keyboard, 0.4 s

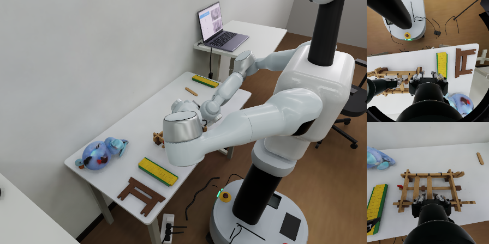R 8 900 898, -38 87 33, 66 0 75, 36. L -42 845 719, -19 97 16, -66 -1 -75, 31. Camera 962, 0 67 74, 100 0 0

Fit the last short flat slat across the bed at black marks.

R> d14 r44 w23 z6
